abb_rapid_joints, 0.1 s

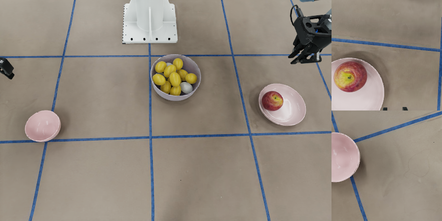R joints 57 -94 120 -88 127 61, 410 -501 178, -2 1 -100, -32 -95 0, 56. L joints -60 -82 -122 -93 -134 46, 381 520 198, -8 -7 -99, -99 -8 8, 23. Camera 851 -3 802, -42 6 -91, 5 100 5
T_ROB_R: MoveAbsJ [56.9,-94.3,120.0,-87.7,127.0,61.0], vmax, fine, tool0;
T_ROB_R: g_MoveTo 55.9;
T_ROB_L: MoveAbsJ [-60.1,-81.9,-122.1,-93.1,-133.7,45.6], vmax, fine, tool0;
T_ROB_L: g_MoveTo 23.5;

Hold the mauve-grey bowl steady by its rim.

T_ROB_R: MoveAbsJ [47.6,-87.8,122.8,-87.9,121.7,75.5], vmax, fine, tool0;
T_ROB_L: MoveAbsJ [-49.1,-85.6,-124.8,-99.6,-131.5,63.1], vmax, fine, tool0;
T_ROB_L: g_MoveTo 24.1;
